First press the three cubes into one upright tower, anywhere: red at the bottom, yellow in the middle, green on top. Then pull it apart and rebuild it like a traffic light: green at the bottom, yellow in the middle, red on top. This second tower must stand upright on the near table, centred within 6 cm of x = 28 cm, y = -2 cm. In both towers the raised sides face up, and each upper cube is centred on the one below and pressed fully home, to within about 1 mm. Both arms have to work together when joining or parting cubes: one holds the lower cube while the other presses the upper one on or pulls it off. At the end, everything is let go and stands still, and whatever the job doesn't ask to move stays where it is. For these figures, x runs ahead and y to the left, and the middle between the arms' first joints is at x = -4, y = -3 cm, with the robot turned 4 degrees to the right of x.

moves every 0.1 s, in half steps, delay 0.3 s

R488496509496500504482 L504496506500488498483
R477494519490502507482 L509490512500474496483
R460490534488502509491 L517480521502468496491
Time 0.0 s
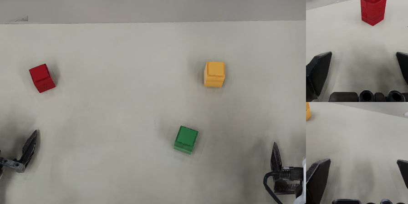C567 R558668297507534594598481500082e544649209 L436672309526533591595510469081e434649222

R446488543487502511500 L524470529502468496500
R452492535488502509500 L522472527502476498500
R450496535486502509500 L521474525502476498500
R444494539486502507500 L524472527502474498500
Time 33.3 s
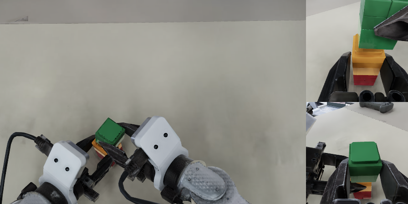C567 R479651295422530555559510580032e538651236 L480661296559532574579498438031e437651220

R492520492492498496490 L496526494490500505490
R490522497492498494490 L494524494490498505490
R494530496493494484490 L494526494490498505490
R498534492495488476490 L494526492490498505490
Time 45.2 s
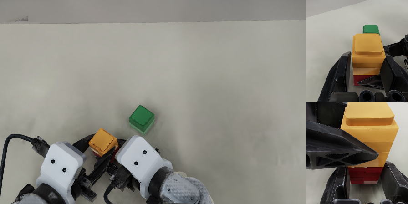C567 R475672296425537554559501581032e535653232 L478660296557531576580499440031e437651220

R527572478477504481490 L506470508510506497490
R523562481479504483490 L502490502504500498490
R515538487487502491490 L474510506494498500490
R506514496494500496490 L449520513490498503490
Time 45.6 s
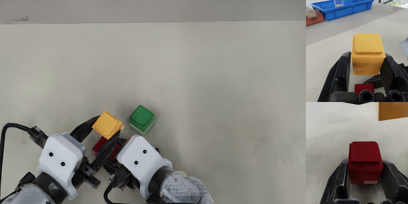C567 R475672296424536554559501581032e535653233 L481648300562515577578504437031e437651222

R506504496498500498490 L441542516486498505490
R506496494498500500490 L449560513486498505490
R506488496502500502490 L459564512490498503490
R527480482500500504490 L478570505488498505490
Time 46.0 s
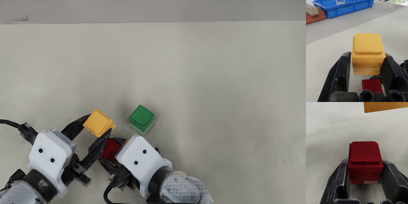C567 R475672296425537555559501581032e536653232 L475652301561521577578502438031e436651222

R546472469500500508490 L496574498486498507490
R537472476502500508490 L508552496490500507490
R517448489501500510490 L508534496
R510428497501500510490 L508522496
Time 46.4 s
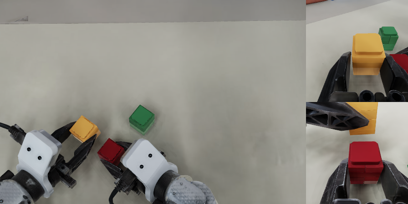C567 R481672293426538555560501580032e538652230 L471664301560529575579498438031e435650221

R510432495498500508490 L506518498500500502490
R487454511498500508490 L502520496496498502490
R467476524498500506490 L496524494492498504490
R462490530 L494524494490498505490
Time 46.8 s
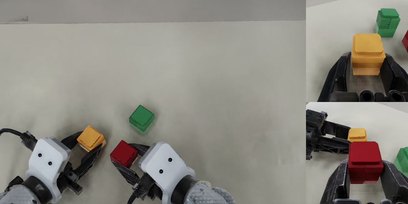C567 R483661291424534555560503580032e540652228 L472670300560531574578497438031e436650221

R467502524496500502490 L494530492490498505490
R475504517 L491532490488498507490
R479504515498500502490 L494530492488498507490
R483502513498500504490 L494528492488498505490
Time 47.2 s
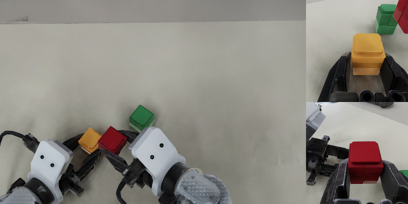C567 R477658296423531555560506580032e537652233 L472670300559532574579497438031e436651220

R483502511 L494528492488498505490
R485500511 L494528492490498505490
R485500511502500502490 L494528492490498505490
R485498511502500504490 L494526492490498505490
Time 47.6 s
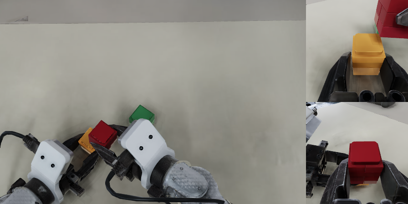C567 R474659298422531555560509580032e534652235 L472670300559532574579498438031e436651220

R486498509 L494526492488498505490
R490496507 L494526492488498505490
R494496502 L494528492488498505490
R496496502 L494528492488498505490
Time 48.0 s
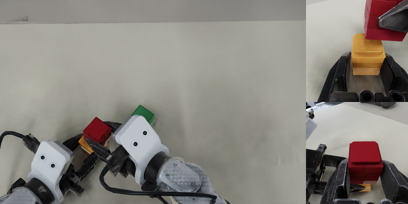C567 R472659299422529555560510580032e532652236 L473670300559532574578498438031e436651220

R496496500 L494528492488498505490
R496496500 L492528492488500505490
R496494500 L494526492490500505490
R496496500 L494528492490498505490
R496496500 L492526492490498505490
R496496500 L494526492488498505490
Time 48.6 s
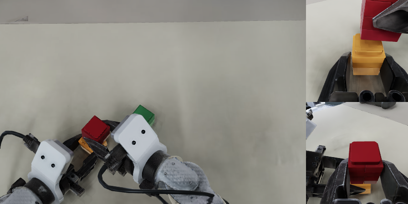C567 R472659300422529555560509580032e532652236 L473670300559532574578498438031e436651220

R496496500 L494526492488498505490
R496496502 L494526492488498505490
R496496502 L494528492488498503490
R496496500 L493528490490498503490
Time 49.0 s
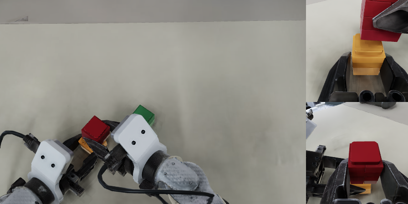C567 R472659300422529555560509580032e532652236 L473670300559532574578498438031e436651220

R496494500 L492526492490498503490
R496494500 L494526492490498505490
R496494500 L494526492488498505490
R496494500 L494526492488498505490
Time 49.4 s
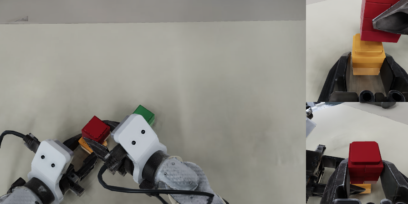C567 R472659300422529555560510579032e532652237 L473670300560532574578498438031e436651220

R496494500 L494526492488498505490
R496494500 L494526492488498503490
R496494500 L493528490488498503490
R498496502 L494526492490498505490
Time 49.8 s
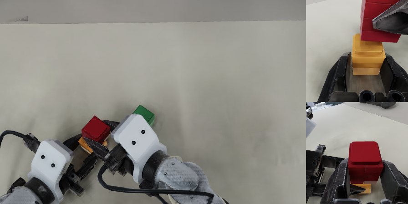C567 R472659300422529555560510580032e532652237 L473670300559532574578498438031e436651221

L492526492490498505490
L494526492490498505490
L494526492490498503490
L494526492490498503490
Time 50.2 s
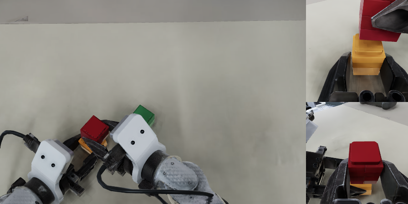C567 R471659300422529555560509580032e532652237 L473670300559532574578498438031e436651221

R500508500498502500490 L494526492490498505490
R498516498498504502490 L494526492488498505490
R498516498 L494526492488498505490
R500518496496502498490 L494526492488498505490
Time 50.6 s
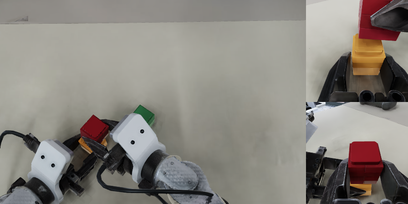C567 R471659300422529555560509580032e532652236 L473670300560532574578498438031e436651221

R502518496496502496490 L494526492488498503490
R502516496 L494526492490498503490
R502516494496500498490 L493528490488498503490
R501522490492500496490 L492526492488498505490
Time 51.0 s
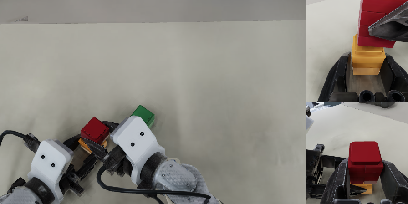C567 R471661300423529557561510578032e531652236 L473670300559532574578498438031e436651221

R497522486492500496490 L494526492490498505490
R493522482492498496490 L494526492488498505490
R489524483492496496490 L492526492490498503490
R489524485490496497490 L494526492490498503490
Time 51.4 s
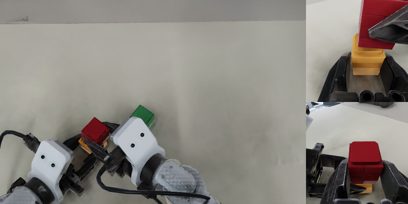C567 R471661300423528557562510578032e531653235 L473670300559532574578498438031e436651221

R491526488490498493490 L492526492490498505490
R492528492489498491490 L492526492488498505490
R494536492491492483490 L494526492488498505490
R497540488491488477490 L494526492488498505490
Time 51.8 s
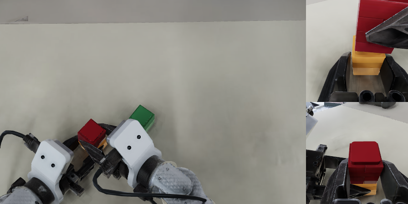C567 R470661299423528557562511578032e531652236 L473670300560532574578498438031e436651221

R505542488492488474490 L493526490488498503490
R509546487490490475490 L493528490488498503490
R515548489489502479490 L495526490488500503490
R521552491485512481490 L496526492490500503490
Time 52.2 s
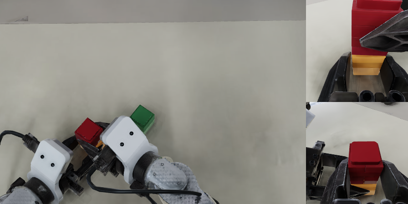C567 R469662300423534554559504581032e530652238 L472670300559532575579499439031e436651221

R524554493485516483490 L495526490488500503490
R525560490481510483490 L495526490488500503490
R525566488479504483490 L495526490488498503490
R527570486477502481490 L495528490488498503490
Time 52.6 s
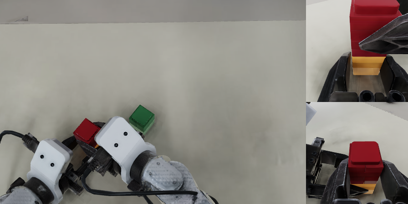C567 R469663300426536556560501580032e530652239 L472670300559532575579499439031e436651221

R529574484477502481490 L495526490488500503490
R531582482475504479490 L497526490488500503490
R533588482473504480490 L495526490488500503490
R500500500500500500490 L495526490488500503490
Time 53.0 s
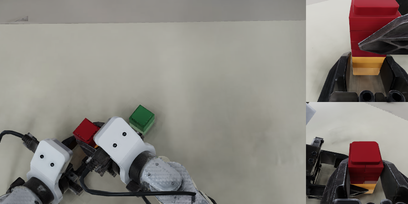C567 R468663300425537556560501580032e530652239 L472670300558532575579499439031e436651221

R500500500 L497526488488500503490
R506510498 L497526488488500503490
R506514498 L497526488490500503490
R508518498496502496490 L499524490490500503490
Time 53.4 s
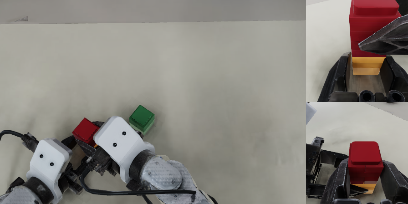C567 R468663300425536555559500581032e530651239 L472670300558532575579499439031e436651221

R504508498498500498521 L497528488490500503490
R500498500500500500521 L493532486490500503490
R513494489500500500514 L493532488490500503490
R527492480 L495532488488500503490
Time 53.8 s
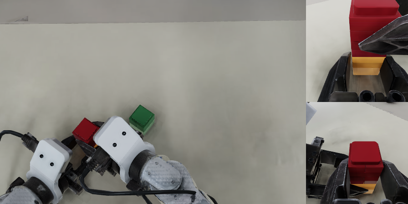C567 R468663300425537555559500581037e531652239 L472670300558532575579499439031e436651221

R553490479 L495532488488498503490
R571490484 L495532488486498505490
R571488488 L495532488486498505490
R563488508500500502513 L493532488486498505490
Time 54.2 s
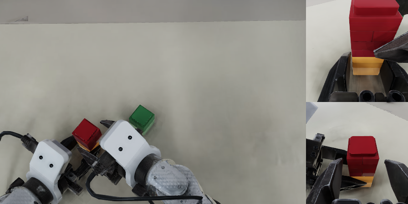C567 R473662298426537556560499580051e534652237 L472670300559530575579499439031e436651220

R556492525500500502513 L493530488488498505490
R550496531500502502507 L493530488488498505490
R542498528 L493532488486498505490
R535500522 L495532488486498505490
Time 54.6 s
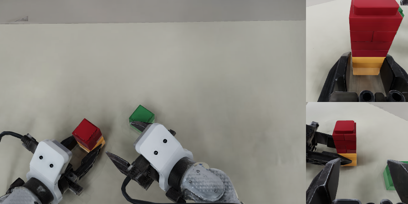C567 R485661299426537556559499580063e541651234 L472670300558530575579499439031e436651220

R529500520 L495532488486500503490
R525500517 L493530488488500503490
R523500515 L493530488488500503490
R521500513 L495532488486498505490
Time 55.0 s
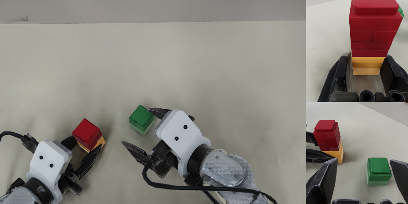C567 R490660302425536556560499580064e543650236 L472670300558531575579499439031e436651220

R521500513 L495532488486498505490
R521500513 L493532488486498505490
R519500513 L493530488488498505490
R515500509 L493530488488498505490
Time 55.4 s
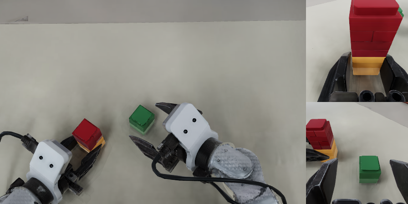C567 R493660304425536556560499580064e544649237 L472670300558530575579499439031e436651220

R510500505 L493532488486498505490
R508500502 L493532488486498505490
R508500502 L493532488486498505490
R508498502 L495530488488498503490
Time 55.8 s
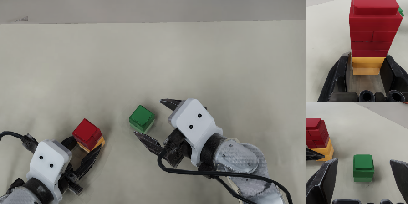C567 R494661306425536556560500580064e545649238 L472670300558530575579499439031e437651220

R508498502 L495530488488500503490
R506500502 L493532488488500505490
R506500502 L493532488486500505490
R506500502 L493532488486498505490
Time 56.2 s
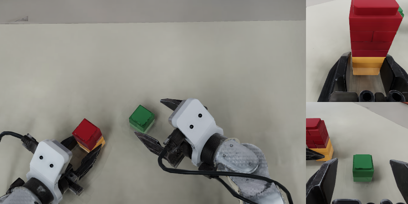C567 R494660306425536556560500580064e545649238 L472670300558530575579499439031e437651220

R506500502 L493532488486498505490
R506500502 L493532488486498505490
R506500502 L495532488486498505490
R506500502 L495532488486500505490
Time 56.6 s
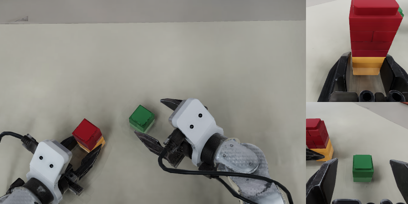C567 R494660306425536556560499580064e545649238 L472670300558530575579499439031e437651220

R506500502 L493532488486500505490
R504500502 L493530488488498505490
L493530488488498505490
L493532488486500505490
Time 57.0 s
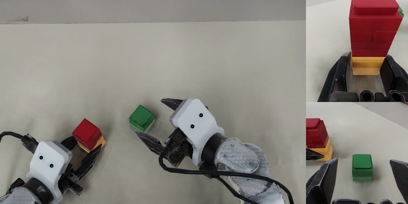C567 R495660306426536556560500580064e545649238 L472670300558530575579499439031e437651220

R494520506 L500512494494500500490
R487538513 L504494498502502498490
R479554517500502498500 L510482501502502496490
R475558517 L516472505500500494490
R481544513500500498480 L531458514500500492490
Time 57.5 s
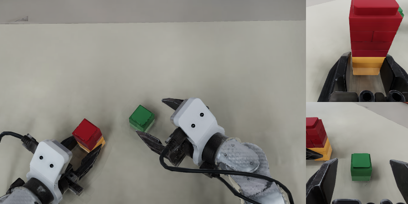C567 R494663307425536556560501580064e544649238 L472670300558531575579499439031e437651220

R488530507500500498480 L547440523503500488490
R492518502500500498490 L547444523501500488490
R494510502502500498470 L547456519499500490490
R496504500502498500470 L545464519500500492490
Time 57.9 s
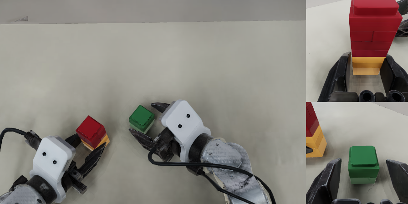C567 R491671309426537556561501579045e540650239 L476665302559529575579496439031e438652223

R496500500502498500484 L543468517502502492490
R496500500500498500484 L537474516502502494490
R496500500500500498484 L529480512
R500508496498500496490 L527486510502502496490
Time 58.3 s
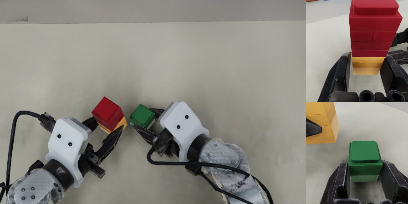C567 R491672310426537557561501579032e540650240 L483658306560526575579492439031e441653229

R502514496 L523492509
R502518494496500496490 L521494509
R502524492494500494490 L519496509
R503528490492500492490 L519496511502500498490
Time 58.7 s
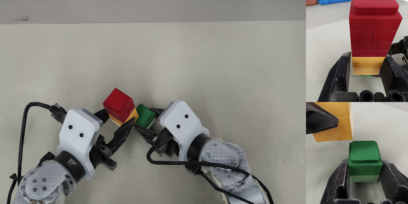C567 R491672310426537556561501579032e540650240 L487656307561525575578491439031e443654232

R505532490490500493490 L519496511
R507534490489502491490 L517496509
R507534490490502493490 L510494507
R507530490492502492490 L508492506
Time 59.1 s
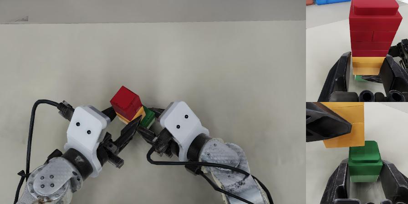C567 R491672310426537556561501579032e540650240 L490657308562525574578489439031e445654233

R507530490490502493490 L506490504
R507530490490502493490 L506490504
R507530490490502493490 L506490504
R507530490490500493490 L506490504
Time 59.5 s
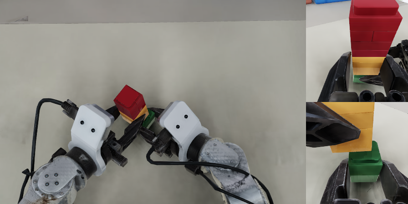C567 R491672310426537556561500579032e540650240 L491657309562526574578489439031e445654234

R507530490490500493490 L506490504
R507530490492500492490 L504490504
R507530490492502494490 L504494504
R507530490492502492490 L502496502
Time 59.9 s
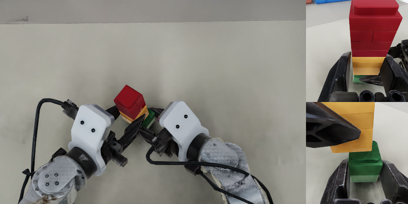C567 R490672310426537556561500579032e540650240 L491657309562525574578489439031e446655234

R507530490490502493490 L502496502
R507530490490502493490
R507530490490502493490
R507530490490502495490
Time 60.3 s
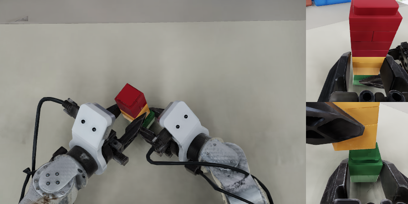C567 R490672310426537556561500580032e540650240 L491657309562525575578490439031e446655234

R507532490490502495490
R505530490490500495490 L502506504502500496490
R505530490490500493490 L504514506502500494490
R507532488490502493490 L502516506
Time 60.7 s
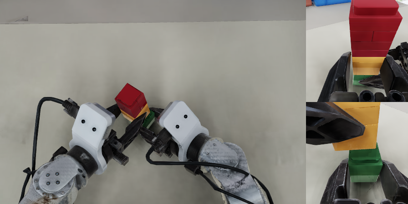C567 R490672310426537556561500579032e540650240 L491656309562525575578490438031e446655234

R507532488490502493490 L500520500
R507530490490502495490 L498522498496498500490
R507532488490502495490 L500522494494498502490
R507532488490502495490 L502518492494500502490
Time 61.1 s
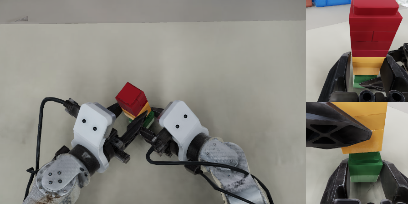C567 R490672310426537556561500580032e540650240 L491658310562522575578489439031e446655234

R507530490490502493490 L507518488492502502490
R507530488490500493490 L513518485492502500490
R507532488490500493490 L513518487492502500490
R507530490490502493490 L513520489492504500490
